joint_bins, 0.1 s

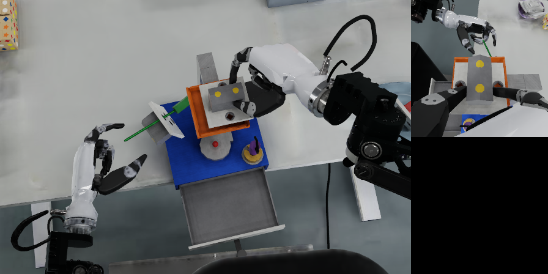R joints 75 -38 20 103 -52 4 -38, 418 -25 322, -13 73 -67, 99 17 -1, 27, tips -15 120 192, -16 175 201, -26 128 150, -48 134 144, -69 139 137. L joints 9 10 -62 -90 88 24 -2, 401 156 149, 54 -83 10, 84 55 0, 65, tips 57 113 194, 59 198 201, 60 135 146, 80 139 136, 101 145 128. Camera 95 35 1181, 29 -1 -96, -5 -100 0

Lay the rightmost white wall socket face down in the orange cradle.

128 129 128 128 128 127 127 27 128 128 128 128 128 128 128 128 128 128 128 128 128 128 128 128 128 128 128 128 128 128 182 128 128 128 128 128 128 128 128 128 128 128 128 128 128 128
